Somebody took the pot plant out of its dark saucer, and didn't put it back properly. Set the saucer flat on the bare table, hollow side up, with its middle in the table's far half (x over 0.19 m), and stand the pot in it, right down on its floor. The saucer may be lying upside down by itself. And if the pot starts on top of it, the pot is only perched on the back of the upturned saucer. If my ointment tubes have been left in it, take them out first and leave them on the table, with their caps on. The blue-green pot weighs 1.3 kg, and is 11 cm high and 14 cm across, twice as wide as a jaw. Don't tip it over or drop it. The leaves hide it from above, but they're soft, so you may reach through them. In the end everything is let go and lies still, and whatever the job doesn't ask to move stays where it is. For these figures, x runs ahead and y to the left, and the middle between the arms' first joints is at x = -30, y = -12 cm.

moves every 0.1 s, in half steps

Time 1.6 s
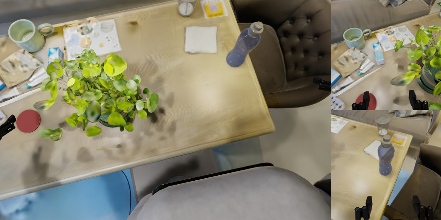C576 R607645312452559565580500560070e625637198 L394650285513560579599499484070e420651177

L503502503500502500500e499500502
L514508514501510498500e493498506
L528518528501520496500e489496511
L539528537503526497500e483494515
L552536544504532495500e479492520
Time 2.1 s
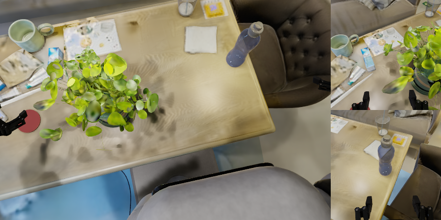C576 R607645312452559565580500560070e625637198 L400653290524558578596499472070e418650179

L559544547505538493500e475488525
L564550544505540493500e471484530
L566558539505540493500e469482529
L565562532505540491500e469478531
L558568522504538491500e468476533
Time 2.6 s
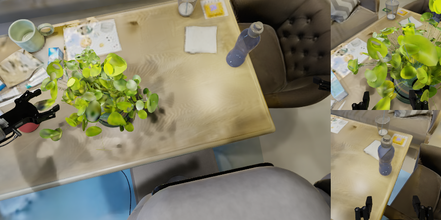C576 R607645312452559565580500560070e625637198 L419667301557550565577496436070e410646186

L549570513504532491500e469474531
L538570502505528493500e472472528
L523572492504524495500e473470524
L506570485504518495500e476470523
L491566479503512499500e478470519
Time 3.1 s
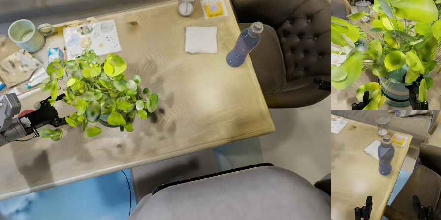C576 R607645312452559565580500560070e625637198 L426683300574542553560496420070e404639192

L482562474502508501500e481470516
L475554471501506503500e483472515
L470546471501504503500e487476512
L471534476503502503500e490480509
L476526480e492486505
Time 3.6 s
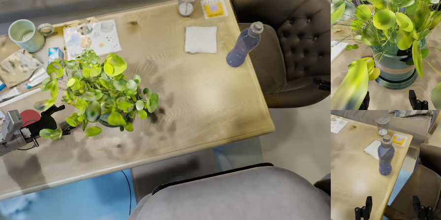C576 R607645312452559565580500560070e625637198 L421694293576541551556500417070e400633195

L483516489e496492505
L491506496e497496501
hold
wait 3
R497500501e500502500
R494504504501498503500e499504504
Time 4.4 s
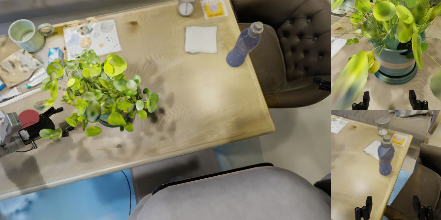C576 R607645312451558565580500560070e625637198 L419695293575542551556500417070e399632195

R487506510502496507500e499510508
R481510516503496510500e499516514
R472512521504494512500e497520518
R465514525505492515500e496524522
R459516529504490517500e495528528
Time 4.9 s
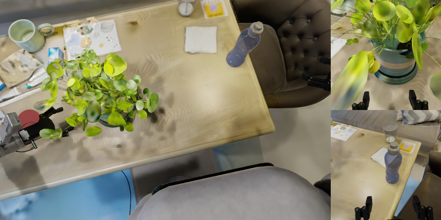C576 R600648316442551563576506565070e624641202 L419695293575542551556500417070e399632195

R449516532505488521500e495532535
R439514536507486522500e494534538
R429514539507486522500e492534542
R420514540506484524500e490536548
R412514539506482524500e490536554
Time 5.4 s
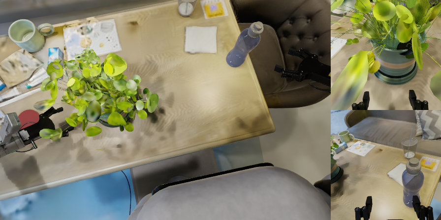C576 R582653325425536556564517575070e622649212 L419695293575542551556500417070e399632195

R403510540508480523500e488534558
R394506536508478523500e489532562
R386506533507476522500e487530568
R381504529505476519500e485526571
R375500524505474519500e484522573
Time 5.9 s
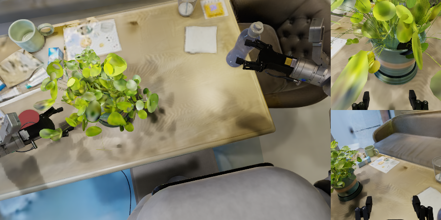C576 R554655332410517541544523587070e619657228 L419695293575542551556500417070e399632195

R371500516506474517500e484518575
R370500509506474513500e483514577
R369500500506472511500e482508579
R372502493508472507500e481504581
R377508486505472504500e482498579
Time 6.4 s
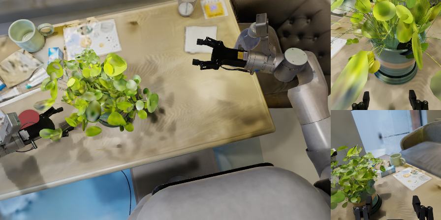C576 R520657332402506518519522596070e614659246 L419695293575542551556500417070e399632195

R381510480506474502500e482494579
R391518477507474498500e483488577
R399524472508474497500e484484575
R412528472509478493500e484480573
R424534470508480490500e485476567
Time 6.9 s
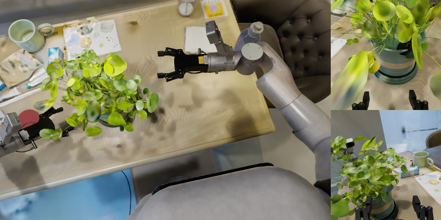C576 R494664324400508497498517599070e610656264 L419695293575542551556500417070e399632195

R436540471509480488500e485472565
R449548476510482487500e486468563
R460550482510484485500e486466559
R473552487513486484500e488466553
R483552493512488485500e489464549
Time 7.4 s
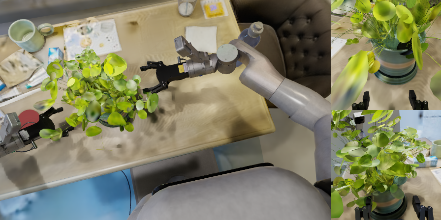C576 R483677317404520483485510598070e607649278 L419695293575542551556500417070e399632195

R493554497510490485500e491464546
R501552503511490483500e491466539
R508546507512492485500e493468536
R512542513512494485500e495468530
R516540515510496487500e494470526
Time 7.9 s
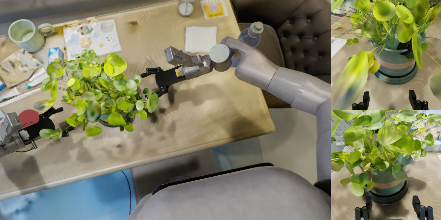C576 R484689317409534478478504597070e605641287 L419695293575542551556500417070e399632195

R515532517509496488500e496474522
R516528515508498490500e497478518
R513520516507498492500e499482514
R513516511505498493500e498486510
R507508509e500492506
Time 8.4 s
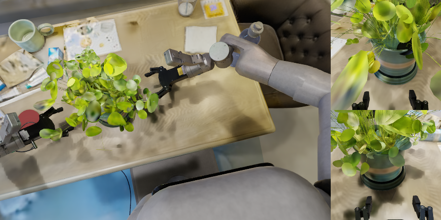C576 R487695319412542478476500597070e604637291 L419695293575542551556500417070e399632195

R503504503e499496502
hold
hold
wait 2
R491498496501500498500 L511498504499502504500
R480496490501498496500 L521496508498502506500
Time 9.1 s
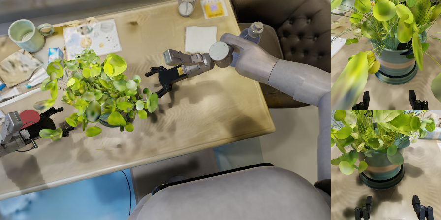C576 R487696320413543478476500597070e604636291 L420695293575543551556500417070e399631195

R472492483502496494500 L528492511499504504500
R471490480502496494500 L527494508497504503500
R471490480 L526494510496504505500e492482505
R470492482501496496500 L526494510498504506500e492480505
R482494486 L519494505
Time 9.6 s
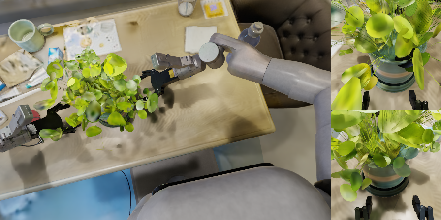C576 R480694316415547477474500597070e600635293 L426694296574547548554500416070e398628196

R479492488501496496500 L519496505499502504500
R478494485 L522496509496502505500
R471490480501496496500 L529492509497504503500
R473492481502496494500 L528492511499504504500
R470490482502496494500 L528492511499504504500
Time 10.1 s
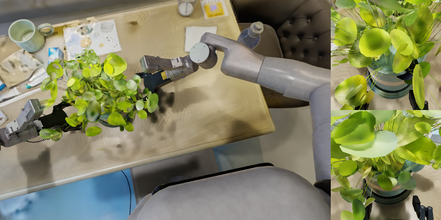C576 R475693313418551476472500596070e597635295 L431693298573551545552500415070e398628197

R470490482501496496500 L528492511499504504500
R480494486 L521494508
R482496486501496498500 L522496509
R478500485 L526500510500502500500
R475498486502496501500 L529498509
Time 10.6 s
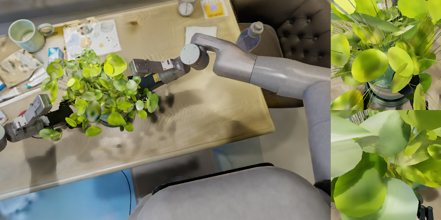C576 R469692309419553474469500595070e593635296 L436692300573553543551500414070e398629198

R482492486501496503500 L522492509501504498500
R484486487499496504500 L521486508501504496500
R484482485498496506500 L516484508e496494505
R482476480498496506500 L518482509506500496500e497490503
R483468478498494506500 L514472508506502496500
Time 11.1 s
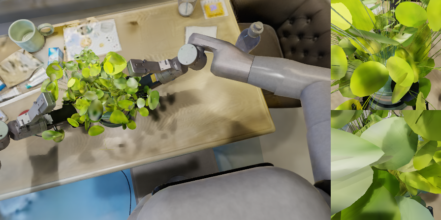C576 R468692310419553474470500595071e592635297 L439691300574553542549500413071e397628199

R482460474498494506500 L514466508
R493450474498494506500 L518458509
R501444475500494506500 L526450510
R496456477500492506500 L523460513505500498500
R489470474497492507500 L515476510
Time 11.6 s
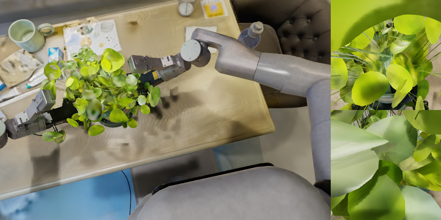C576 R470686310419553474470500595071e595632297 L441686300575553541549499413071e396625198

R485478473497494507500 L511482511506500496500
R484478475498494506500 L511482511506500496500
R484478475498494506500 L511482511506500496500
R484478475498492506500 L511484511505500498500
R484478475497492507500 L511484511505500498500
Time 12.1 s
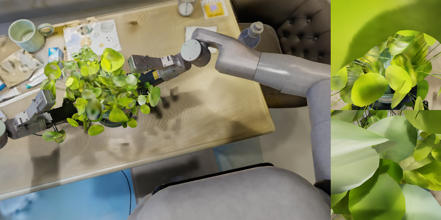C576 R470686310419553474470500595071e595632297 L441685300575553541549499413071e396625198

R485478473497494507500 L511484511505500498500
R483478472498494506500 L512484509
R485478473498492506500 L512484509506500496500
R485476473498492506500 L512484509504500495500
R482478474500492506500 L511482511
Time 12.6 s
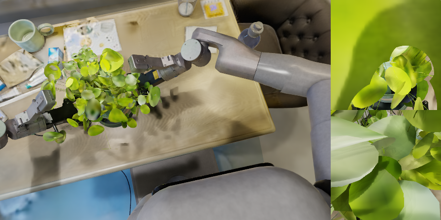C576 R470686310419553474470500595071e595632297 L441686300574553541549499413071e396625198

R482478474499494508500 L511482511
R483478472497494507500 L511484511505500498500
R483478472498494506500 L511484511506500496500
R485476473498492506500 L511484511506500496500
R483476472497492507500 L511484511506500496500
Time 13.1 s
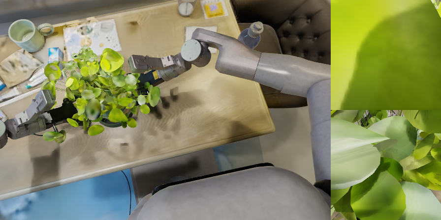C576 R470686310419553475470500595071e595633297 L441685300574553541549499413071e396625198

R483476472497492507500 L512484509
R483478472498492506500 L511484511
R483478472498492506500 L511484511
R482478474498494506500 L511482511
R483478472497494507500 L511482511
R483478472497492507500 L511482511
R482478474499492508500 L511482511
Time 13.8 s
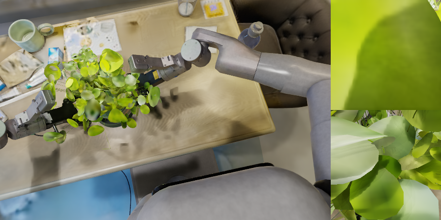C576 R470686310419553474470500595071e595633297 L441686300574552541549499413071e396625198

R482478474500492506500 L511482511
R483478472498494506500 L511484511
R483478472498494506500 L511484511
R483478472498492506500 L511484511
R492488486 L504496501
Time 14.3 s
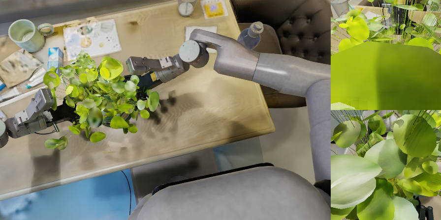C576 R468684307419551472467500595071e594633297 L442683301575550542549501413071e396625198

R496492494
hold
hold
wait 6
R509496504 L491494496
R521490508 L482490491
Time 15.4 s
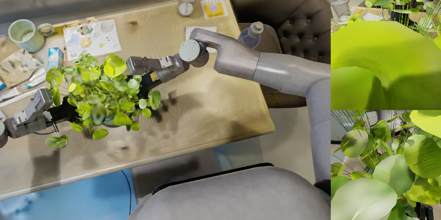C576 R468682306419551471466500594071e594632297 L442682301576550543549501413071e396625198

R518492509 L481492493
R512500509501504498500 L479502488497498503500
R511504504501506496500 L479506481496496505500
R513506505501506496500 L479506477496496505500
R511506504 L485506479
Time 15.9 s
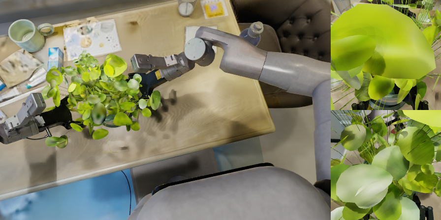C576 R472682308419552474469500595071e598631297 L437682297574552543550500414071e395618196

R509516504501502498500 L490516487
R507526503 L491526495499498502500
R507532503 L491532496
R506524502 L493522495
R499524497 L500522500
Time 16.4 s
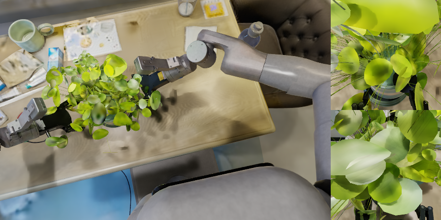C576 R474687309419553475470500595071e598632296 L435687296573553544551501414071e395619195

R495528496 L504526501
R493534495 L507530503
R495526496 L503522503
R486514492 L512510507500502500500
R476504489500498500500 L520502510
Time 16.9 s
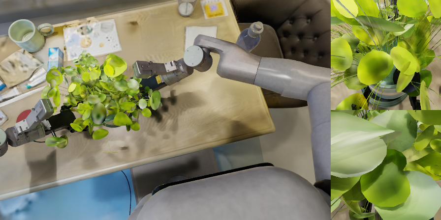C576 R471691308419553474470500595071e596634296 L438692297573553543551501414071e396624196

R474502484 L526498510501502498500
R485504490 L517500507
R488496491499498502500 L511496504
R487490484499496504500 L512490507501502496500
R484486481498494506500 L516486508504502495500
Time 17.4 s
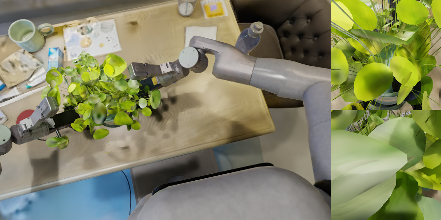C576 R469692307419553474469500595071e593635296 L440692297573553542550500413071e397626197

R480480475498494506500 L520480510504502495500
R475472471497494507500 L524474511507504494500
R476464469497492507500 L524466509507504494500
R476456467497492507500 L524460509507504494500
R485444466499492508500 L531450508507504494500
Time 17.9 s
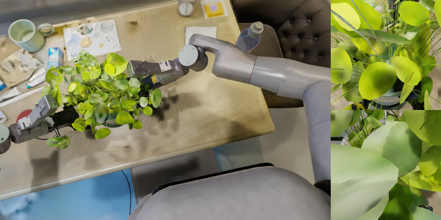C576 R469690308420554474470501595071e593634296 L441689298573553542550500413071e396625197

R494438466498492510500 L538444506507504494500
R490450466498492510500 L534456507507504494500
R483466466497490507500 L528472506505504493500
R479472466497490507500 L524480505505502493500
R479472466497492507500 L523478507505502493500
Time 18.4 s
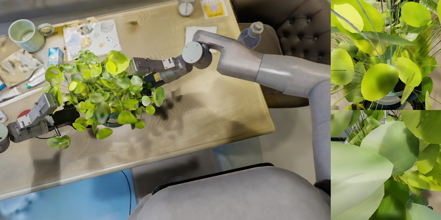C576 R471686308420553474469500595071e596633297 L442686298574553542550500413071e396622197

R479474466497492507500 L523478507507504494500
R477474465499492508500 L523478507507504494500
R476474467498492510500 L523478507507504494500
R478474468496492509500 L523478507507504494500
R484470468497492507500 L523474507507502494500
R493468469499492508500 L526472506507502494500
R501462470499492508500 L535466505507502494500
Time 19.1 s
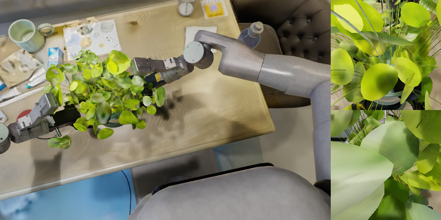C576 R472685308419553474469500595071e598632296 L444685298574553542550500413071e396621196

R505460472497492507500 L540464507504502495500
R509458471497492507500 L545462507504504495500
R513456473499492508500 L546460507506504496500
R513466473499492508500 L546470507506502496500
R511476472497494507500 L547480506506502496500
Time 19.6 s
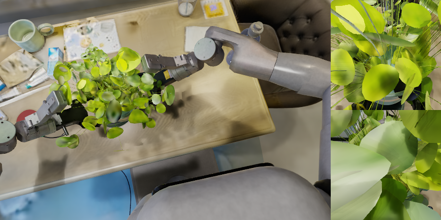C576 R479681308419553474469500595071e604630295 L450681298574553542550500413071e395620196

R511484472497494507500 L547486506505502493500
R513484473497492507500 L547488506505504493500
R513484473497492507500 L547490506504504495500
R511486472500492506500 L547488506504502495500
R511488472500492506500 L548486504504502495500
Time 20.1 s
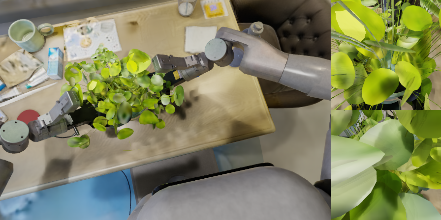C576 R486683308419553474469500595071e609628293 L458683298574553542550500413071e396623197

R511488472497492507500 L548486504505502493500
R513488471497492507500 L548488504507504494500
R513488471498494506500 L550488504506504496500
R513488473498494506500 L550486504504504495500
R510486474499492508500 L547484506505502493500
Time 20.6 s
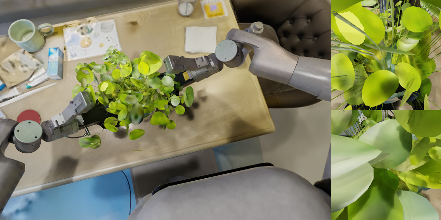C576 R493684308419553474470500595071e614627290 L465685298574553542549500413071e397627198

R510488474499492508500 L547484506505502493500
R511488472498492506500 L548486504505502493500
R511488472498492506500 L548486504505504493500
R510488474498492506500 L547484506506504496500
R512490475498494506500 L550484504506504496500
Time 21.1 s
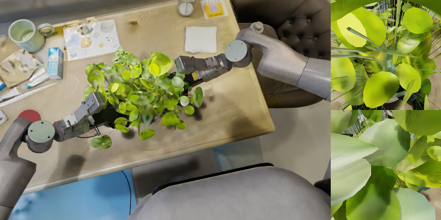C576 R500685309419553474469500595071e618626288 L471686299574553542550500413071e398630199

R510488474499494508500 L548484504505502493500
R510490474499492508500 L548484504505502493500
R510490474498492506500 L547484506505504493500
R512490475498492506500 L549484506505504493500
R512490475498494506500 L549482506507502494500
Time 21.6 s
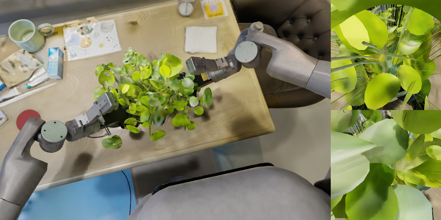C576 R507687309419553474469500595071e622624285 L478688299574553541549499413071e400635200

R512492475498494506500 L550482504507502494500
R510490474497492507500 L548482504505504493500
R501496475497492507500 L539490504504504495500
R494504476498494506500 L532494506507502494500
R488512476498494506500 L526500504505502493500
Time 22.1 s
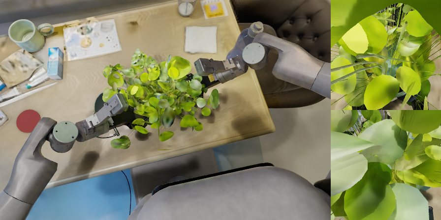C576 R513690309419552474469500595071e625624283 L484691299574553542549500413071e402639202

R483514476498494506500 L522506504505502493500
R479510477498494506500 L519500507505502493500
R480504479500494506500 L515496506504502495500
R483500483500494506500 L512494507506502496500
R489502485499496504500 L509496505504500495500
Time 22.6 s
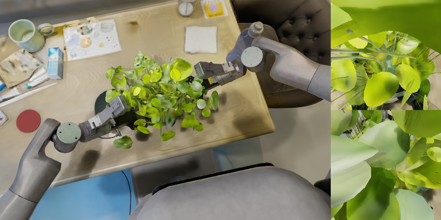C576 R513695309419553474470500595071e624626283 L485695299574553542549500413071e403641202

R494508487 L504504501501500498500
R499510491500498500500 L498508499
R505510498499500497500 L492510499499498502500
R513500505 L481506495
R522496509500502500500 L474500490
